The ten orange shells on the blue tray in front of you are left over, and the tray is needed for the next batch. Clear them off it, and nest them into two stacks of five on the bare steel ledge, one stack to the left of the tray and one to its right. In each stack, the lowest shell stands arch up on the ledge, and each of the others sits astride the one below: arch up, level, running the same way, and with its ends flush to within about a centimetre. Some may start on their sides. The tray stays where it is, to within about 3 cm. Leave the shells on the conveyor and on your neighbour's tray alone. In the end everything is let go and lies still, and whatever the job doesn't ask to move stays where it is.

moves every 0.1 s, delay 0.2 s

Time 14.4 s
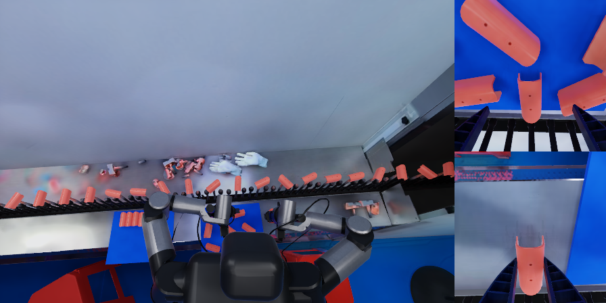C563 R560814307499599516400500493030e616716271 L492809310497599515401500487102e431724298

L500500500500500500460
L500501500500500500460e503486504
L500501500500500500471e505481506
R500504500 L497502503501500500483
R500507500 L498504501500499500494
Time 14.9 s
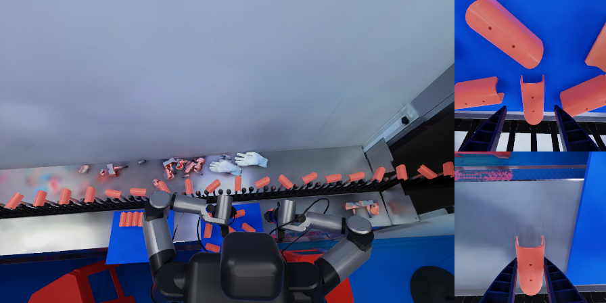C563 R560814307499599516400500493030e616716271 L493809310498599515401500487053e431722299

R499506498 L499504499
R499503498 L500505499e506485504
R500502499 L500507499e507483505
R500502499499500500490 L499506501
R500502499 L499505500
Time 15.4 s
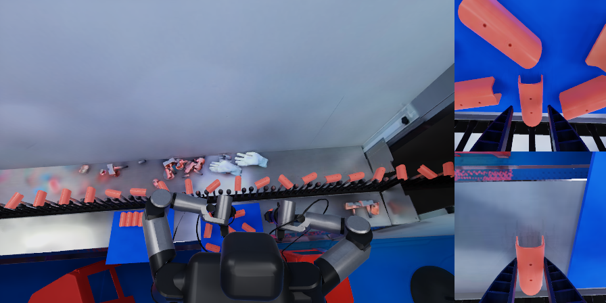C563 R560816307499599516400500493030e616717271 L492810310498599515401500487042e432719299

R499502500 L500505500
L500505500
R500502500 L499505500e505490503
L499505500e505489503
L499504501
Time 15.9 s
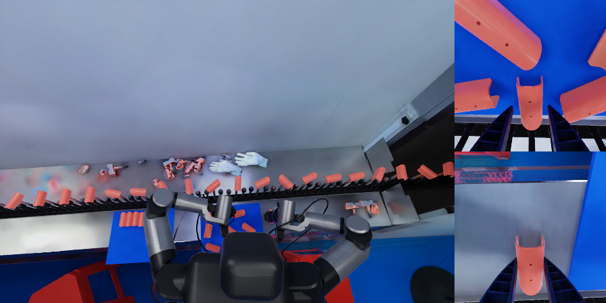C563 R560817307499599515400500493030e616718271 L492812311498599515401500487042e434718300

R500501500 L500504500
R500502500 L500504500
R500502500 L499504500
L499505499
R500501500 L499505500
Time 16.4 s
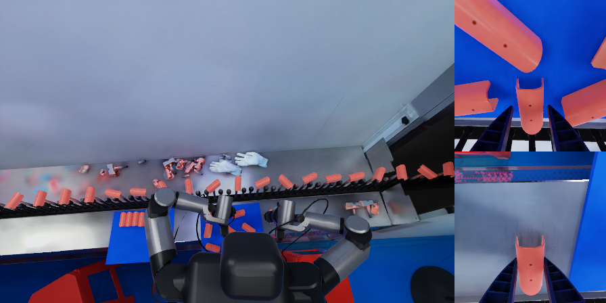C563 R560817307499599515400500493030e616718271 L492814311497599515401499487042e435717300

R500502500 L500505500
L500504500
L500503499
L499502499
hold
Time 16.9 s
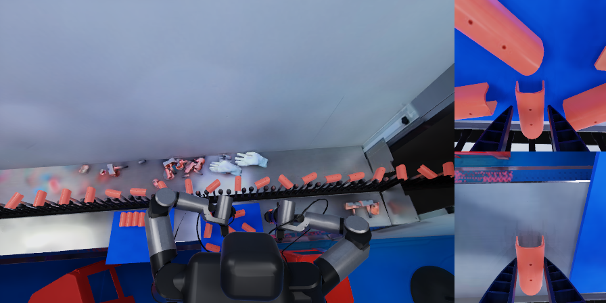C563 R560818307499599515400500493030e616718271 L492815311497599515401499487042e435717300

hold
hold
hold
hold
hold
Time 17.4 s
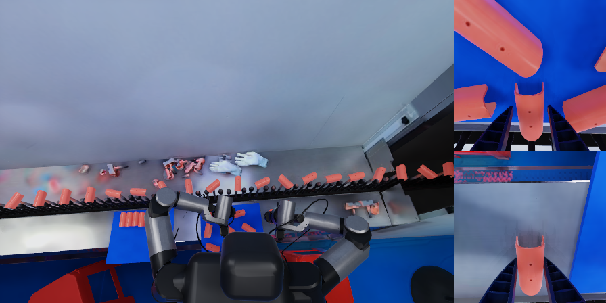C563 R560818307499599515400500493030e616718271 L492816311498599515401500487042e435717301

hold
R500500500499500500514 L500499500500500500480
R500499500499500500513 L500499500500500500480
R500495500500500500509 L500494499500500500488
R500491501 L500488498500500500492
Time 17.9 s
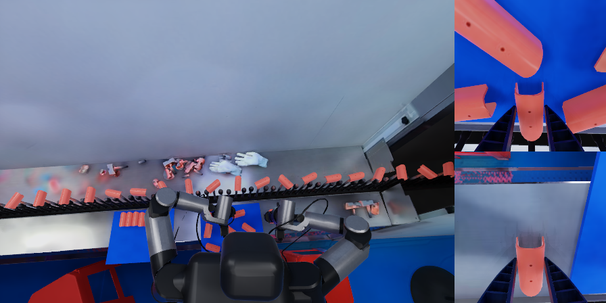C563 R560818307499599514400500493037e616718272 L492816311498599515401500487033e435716301

R501490501 L501484498501500500492
R500489502 L501484498501500500492
R500489501 L501485498
R500492502 L500490499e501486501
R501493502 L500489499e502485501
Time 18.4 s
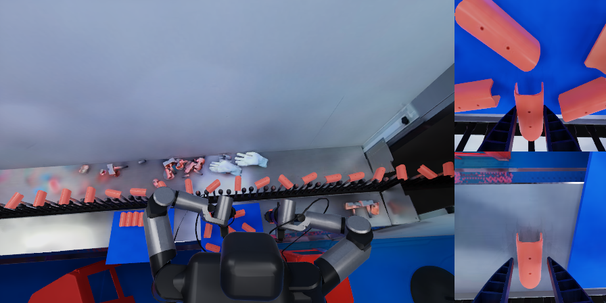C563 R560814306499599514400500492041e616716272 L492810310497599515401499487031e435713301

R501491501 L499487498
R501489502 L500485498
R501489502 L501484498
R501489502 L501484499
R500492501 L501489499
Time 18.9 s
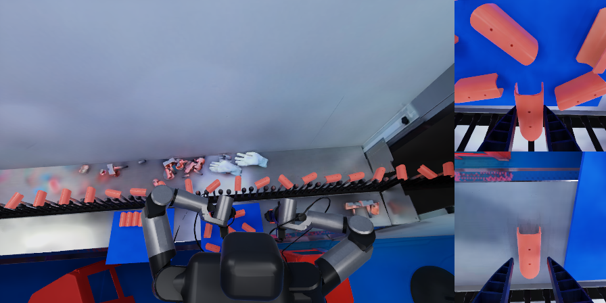C563 R560811306498599514400500493041e617714271 L492805308497599515401499487031e435708301

R500495501 L500495500e502489500
R501498501 Le502491500
R501498501
R501498501
R501498501
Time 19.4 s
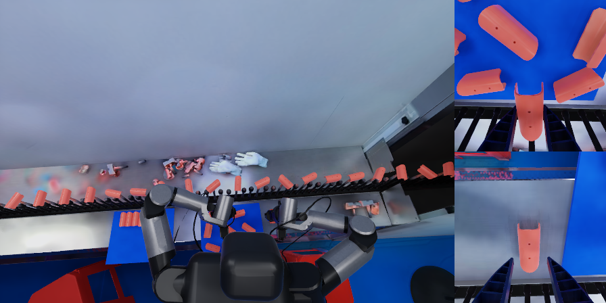C563 R560809306499599514400500492041e617713271 L492800308497599516401500487031e435703301

hold
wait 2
L495501502e494500498
L480504505e479499494
L460509507500501499490e461499487
L441512504500502499490e446497478
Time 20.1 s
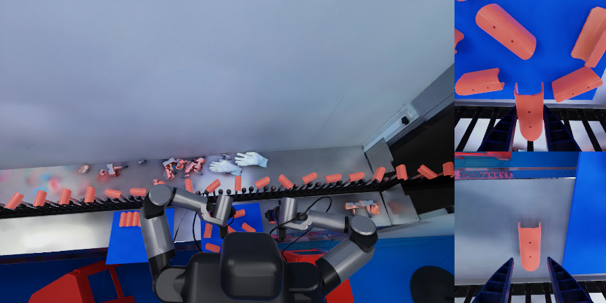C563 R560808307499599514400500493041e617712271 L491800308498599516401500487031e432703300

L430513497500502500490e440496468
L428513487500502501490e442495461
L433511479499502500490e448494456
L443508474e457492456
L457505476499501500490e469493463
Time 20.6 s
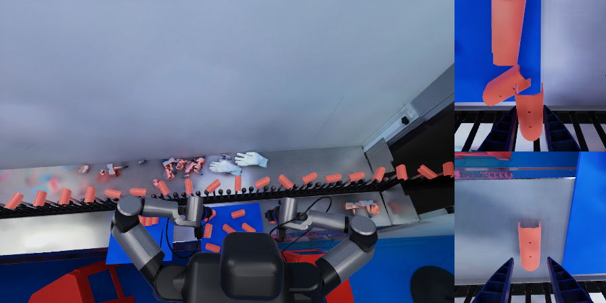C563 R560808307499599514400500493041e617712271 L464805309499599517400501491031e409701288

L475503483e482496477
L490502493e493499491
L498501498
hold
hold
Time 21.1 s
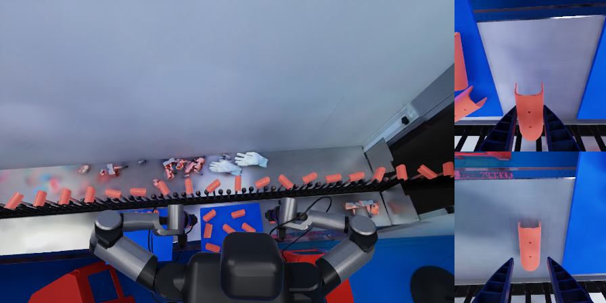C563 R560808307499599514400500493041e617712271 L445807300500599516400501493030e395698273

hold
R487501497500493501500e495502506
R457502488500475502500e483505521
R426502474500454502500e467507536
R418501462501444501500e456504543
R433501459502447500500e455499538
R461501469501464499500e468497524
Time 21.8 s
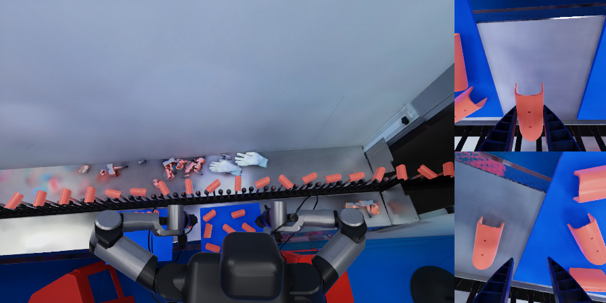C563 R540809300491599513414498450041e610714280 L445807300500599516400501494030e395698273

R485500486500485499500e485498510
R497500497500497500500
hold
hold
hold
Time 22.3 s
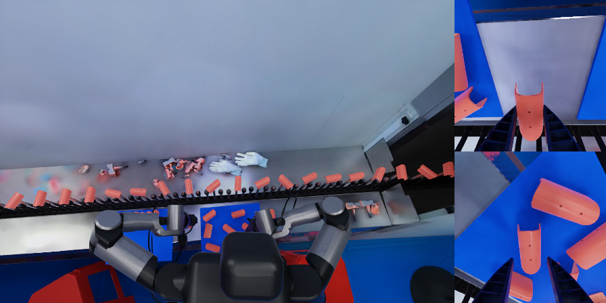C563 R526808291487599509441500419041e598713289 L445807300500599516400501494030e395699273

hold
R500503499500499500500 L500504500
R500504499 L500508500
R501504499 L500509500
R500504499500499500500 L500508500e497514498
R500504500 L500508500e496516496
R499503500 L500507500
R499502499500499500500 L500504501
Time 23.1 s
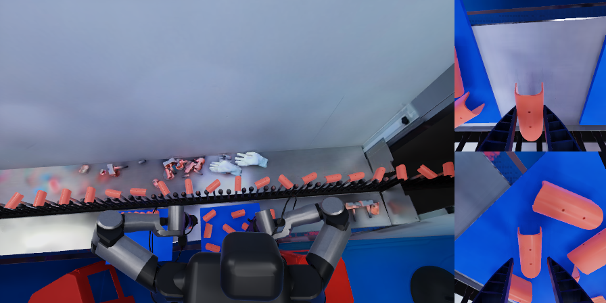C563 R527810290487599509443500418041e598714289 L445811300500599516400501494030e395702273

R499503499 L501504501
R499505500 L501504501
R499505500 L500504501
R499505500 L500504501e498509498
R499504500 L500504500e498509498
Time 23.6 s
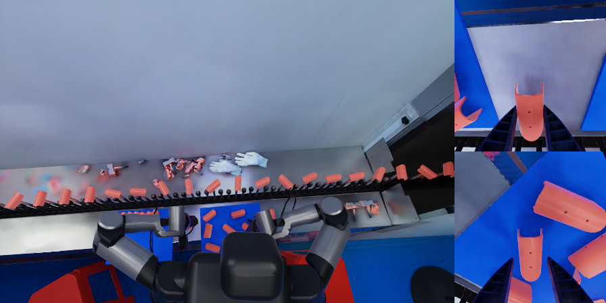C563 R527812290487599509444500417041e598715289 L445813300500599516400501494030e394705273

R499504500 L501504500
R499504500 L501504501
R499504499 L501503501
R499504499 L500503501
R499504499 L500503501
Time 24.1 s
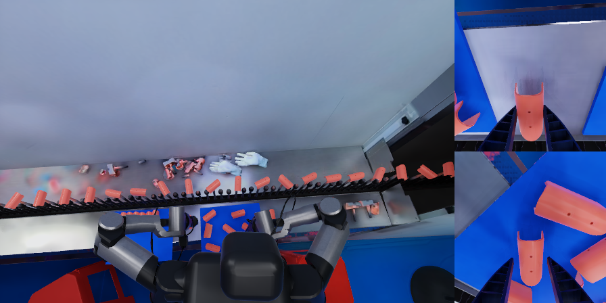C563 R526813291487599509444500417041e598716289 L445815300500599516400501494030e394707273

R499504500 L500504500
R499504500 L501504500
R499504500 L501504500
R499504500 L500504501
R499503500 L500503500
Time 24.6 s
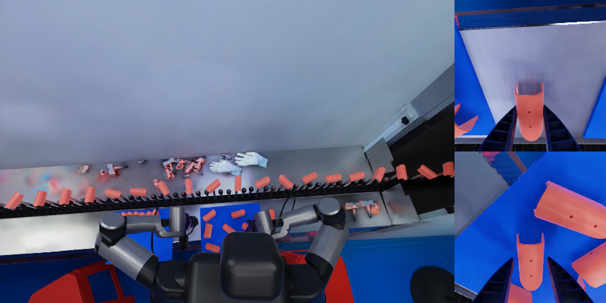C563 R526815291487599509443500418041e597717289 L445816300500599516400501494030e394708273

hold
hold
hold
hold
R499500499500500500480 L500500500499499500514
R500499500500500500480 L500499500499499500513
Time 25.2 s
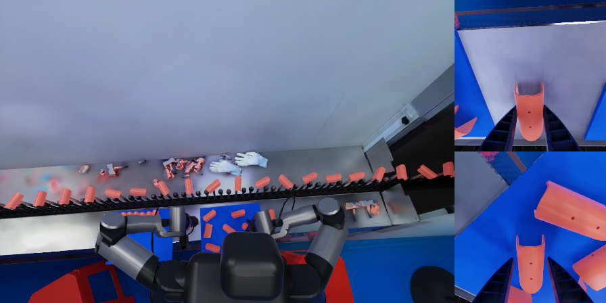C563 R526816291487599509444500417041e597718289 L445817300500599516400501494030e394709273

R500496500500500500488 L501493501500500500509
R500492500500500500492 L501487501
R500489501500500500492 L500484501
R500489502500500500492 L499483502
R500489503 L499483502
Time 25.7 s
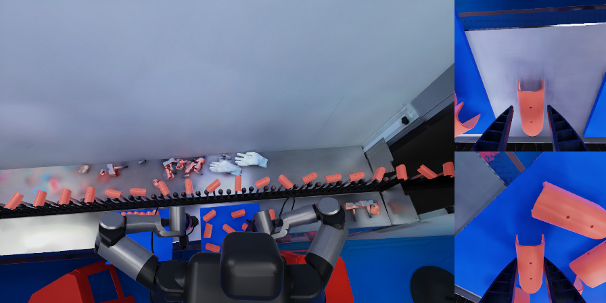C563 R526814290487599509444500417030e597717289 L446815299500599515400501493042e394707273

R500490503 L499486502
R500494502 L500493502
R500498501 L500497501
hold
hold
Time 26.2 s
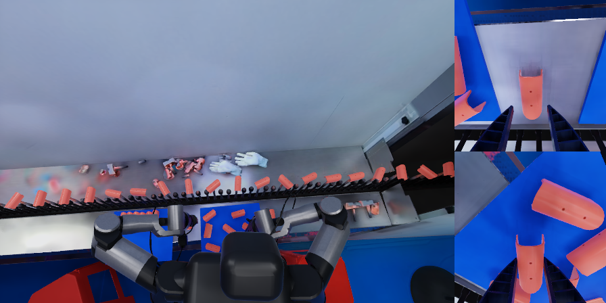C563 R526811290487599508444499417030e597715289 L445809300500599515400501493042e393703271

hold
hold
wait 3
R505499506500506500490e505500497
R519497517499521501490e518501487
R540496529499539501490e533501475
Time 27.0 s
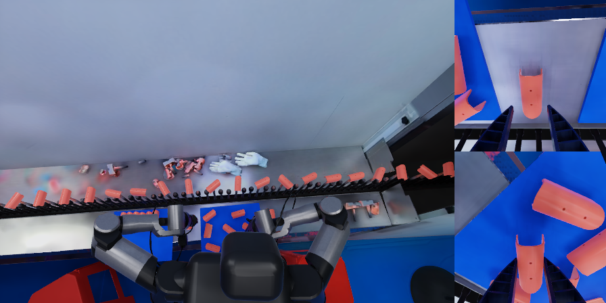C563 R526811291487599509443500418030e599714288 L445809300500599515400501493042e393703271

R561495535499549501490e541498466
R571494532500550500490e540494462
R569494524500544498490e532492465
R548496512500528498490e519494477
R521499505500512499490e508497490
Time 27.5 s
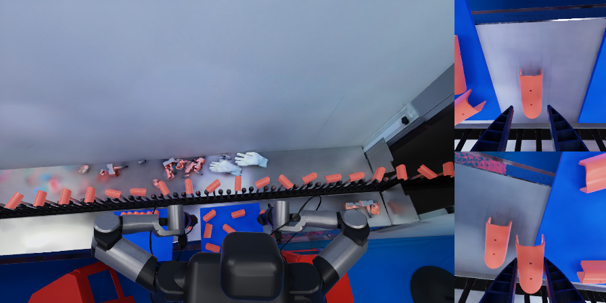C563 R551808305495599515403499475030e613713276 L445809300500599515400501493042e393703271

R504501500500503500490
hold
hold
hold
hold
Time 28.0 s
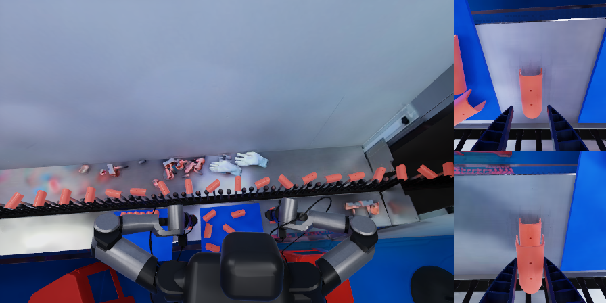C563 R560807308499599516400500492030e617712271 L445809300500599515400501493042e393703272

L505500502500504500500e502501504
L517501505501514500500e509502513
L533502509501526501500e519502526
L543501512502536502500e528500535
L547500513503541503500e535496538
L543499511504541505500e540492536
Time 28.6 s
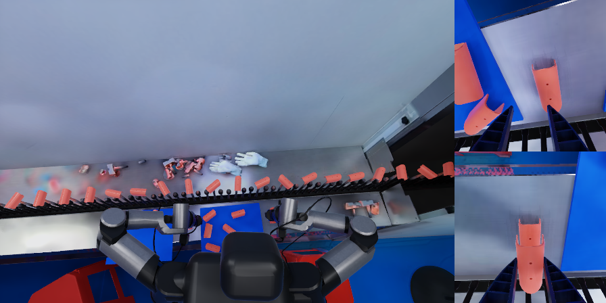C563 R560807307499599516400500493030e617712271 L454809302503599516402500521042e399703278

L536499510504538507500e540489531
L526499508504531507500e534489523
L515499506502519504500e522492513
L505500502501508502500e509496505
hold
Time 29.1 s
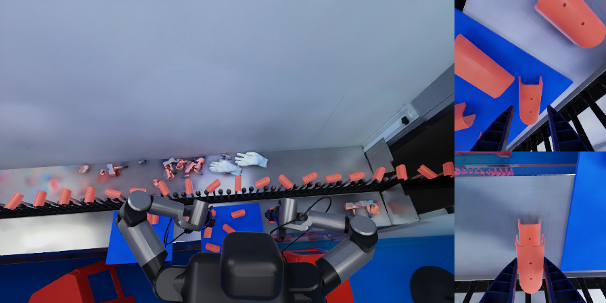C563 R560807307499599516400500493030e617712271 L473808306505598519435489575042e415700293

hold
hold
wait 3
R500502500 L500503501
R500503500 L500506501
R501504500 L500507501e493516497
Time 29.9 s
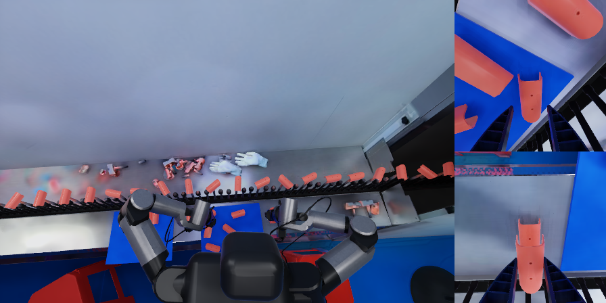C563 R560807307499599516400500493030e617712271 L473809307504598520438487578042e417700294

R501504501 L500507500e490519496
R501504500 L501506501
R501504500 L500505501
R501503500 L500504501e493514496
R501503501 L500504501e492516495
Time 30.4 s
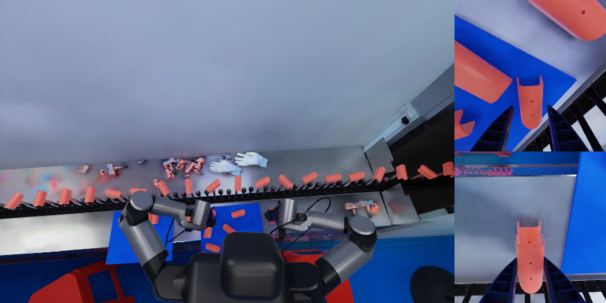C563 R560809307499599516400500493030e617713271 L473811307504598520438487578042e416705293

R500502501 L500504501
R501502500 L500504501
R501503500 L500504501
R501503500 L500504500e496510496
R501503500 L500504501e495511496
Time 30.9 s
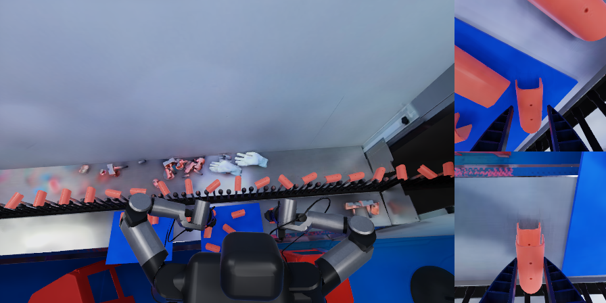C563 R560810307499599516400500493030e617714271 L473813308504598520438487578042e414710292

R501502501 L500504501
R501502501 L499503501
R500502501 L500503501
R500503500 L500504500
R501502500 L500503500
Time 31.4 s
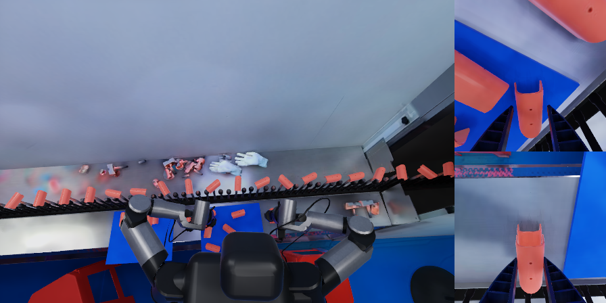C563 R560811307499599516400500493030e617714271 L473815308504598520438487578042e413713291

L500502499
Le498505498
Le497505498
hold
hold
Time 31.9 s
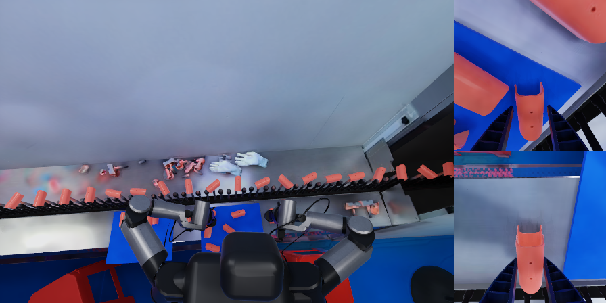C563 R559812307499599516400500493030e617715271 L474816308504598519438487578042e413714291

hold
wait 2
R500500500500500500514 L500500501500499500480
R500500500500500500513 L500500500500499500480
R500494500500500500509 L500494500500500500488
R500487500 L500489499500500500492
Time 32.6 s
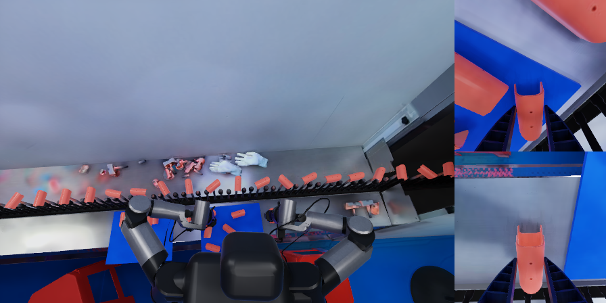C563 R560812307499599516400500493032e617715271 L474816308504598520438487578035e413714291

R499483502 L501486501500500500492
R498483503 L501486501500500500492
R498483503 L501486501
R499486502 L500488500
R499492502 L500493500
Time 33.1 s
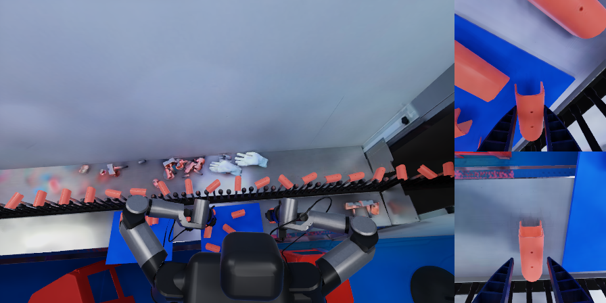C563 R560806307499599515400500494041e617712271 L473811308504598519438487577031e412711291

R499496502 L500497500
R498498501
R499498501
R499499501
R499499502
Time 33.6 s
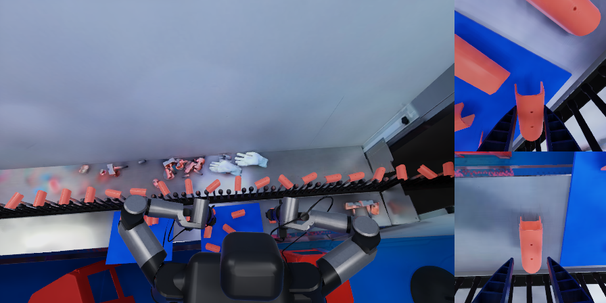C563 R560804307499599516400500494041e618710271 L473808308504598519438487577031e411710290

R499499501
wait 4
L499500500500498499490e498501499
L494501498499491499490e494503495
L487501495498483499490e489507491
L480501492498477499490e484509487
L474501490498472499490e480509483
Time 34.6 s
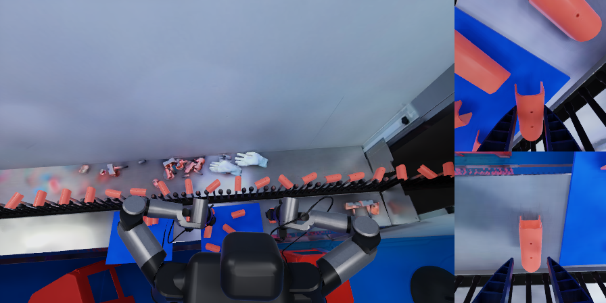C563 R560803307499599516400500493041e618710271 L472808308504598519434488574031e411710290

L470500489499469499490e479509480
L467499489499468500490e479507478
L465499488500468501490e480506478
L466498488501470501490e482504479
L471498489501475501490e485502481
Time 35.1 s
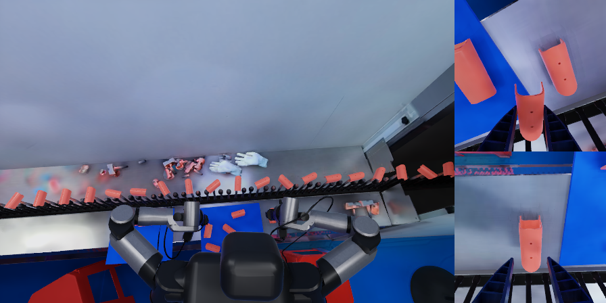C563 R560803307499599516400500493041e618710271 L459808304496598517406490532031e401714282

L477498492501481502490e490502486
L486499495501489501490e494501492
L494500498500496500490e497500496
hold
hold
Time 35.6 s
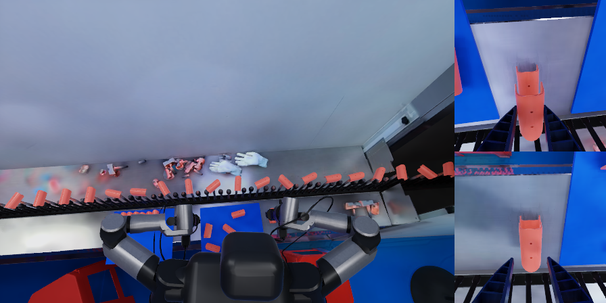C563 R560803307499599516400500493041e618710271 L445806300487598515401488492031e395715274

hold
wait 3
R493501500500497501500e498502503
R474505498500490501500e490510512
R450510493501480502500e477520524
R430513485501472503500e466526532
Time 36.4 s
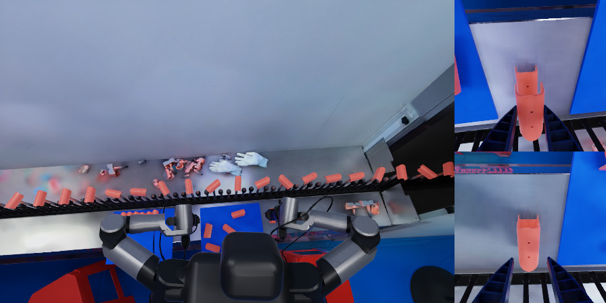C563 R558804307498599517401500489041e616711272 L445807300487598515401488492031e395715273

R419512477502467503500e456528535
R414509471504464503500e447527534
R418506466505465503500e444523529
R429503464505469503500e447518523
R446501468505475502500e456513515
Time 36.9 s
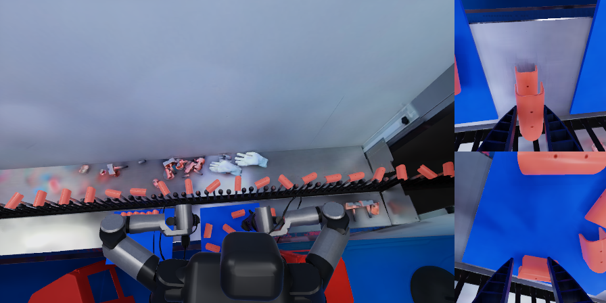C563 R524808300485597517417497444041e600722286 L445807300487598515401488492031e395715273

R468501478503484501500e472508508
R488501490501494500500e488503503
R499501498
hold
hold
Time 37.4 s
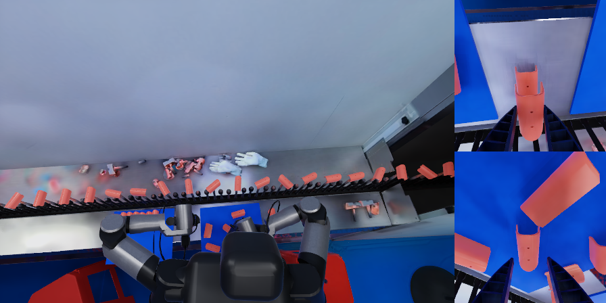C563 R501808288475595517443500418041e582728293 L445807300487598515401488492031e395715273

hold
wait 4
R500503501 L500503500
R500505501 L500506500
R501506501 L500508500
R501504500e497492504 L501506499
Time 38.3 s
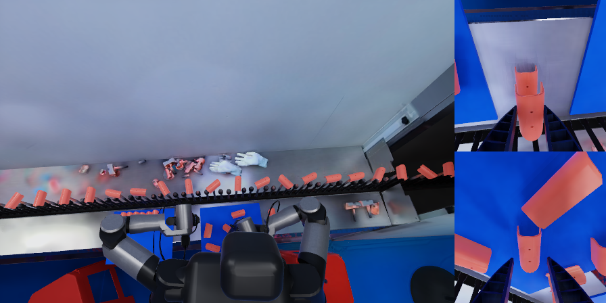C563 R501809288476595517442500418041e582728293 L445807300487598515401488491031e395715273

R500504500e496491505 L501504499e504494506
R500504503 L501503499e504492507
R499505502 L499501501
R499505501 L499501501
R499505500 L500502502
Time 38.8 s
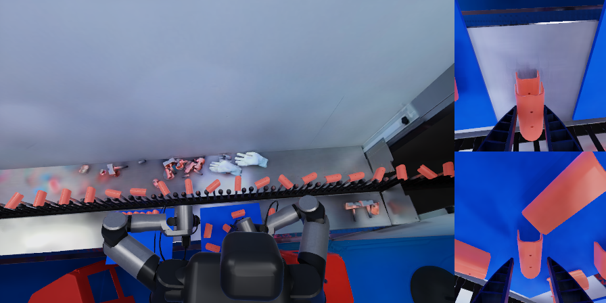C563 R501811289476596517442500418041e581726294 L445810299487598514401488492031e396714275

R499504500e496496503 L500502501
R499503500e496494503 Le503494505
R499503501 L501502500e504493506
R499504501
R499504501 L500501501
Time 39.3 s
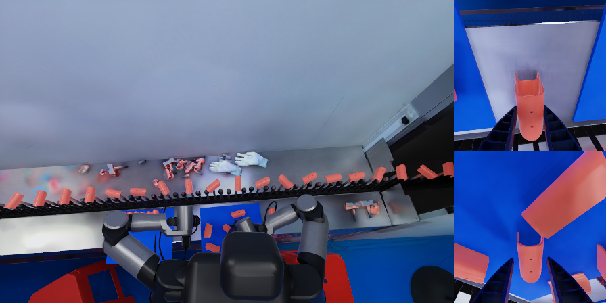C563 R501813289476596517442500418041e580726294 L445810299487598514401488491031e396714275

R499504500 L501502500
R499503500 L500502500
R499503500 L500502500
R499504500 L500502500e503495505
R499504500 L500502500e504494506
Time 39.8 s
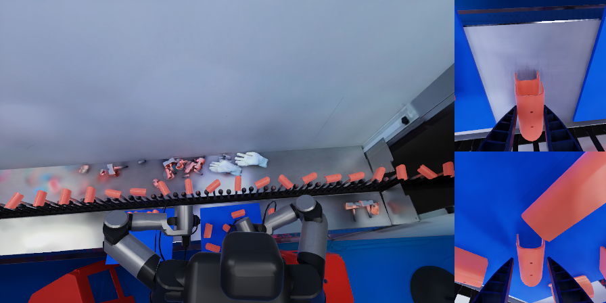C563 R500815289476596517442500418041e579726294 L445811299487598515401488492031e397713276

R499502500
R500501499
hold
Re498496502
Re498496502
